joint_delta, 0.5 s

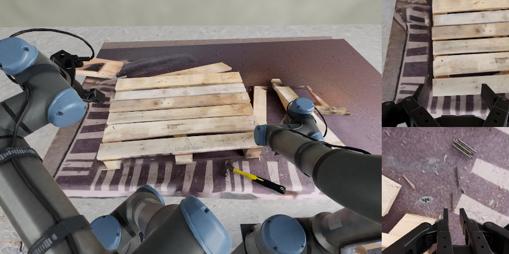R joints -90 -88 -132 -50 90 71, 387 -407 73, 0 0 -100, -95 -31 0, 20. L joints -44 -55 -110 -84 71 40, 377 355 417, 48 3 -88, 3 -100 -2, 88. Camera -130 -6 894, 64 1 -77, -1 -100 -2

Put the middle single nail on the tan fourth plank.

R500483489528500500499
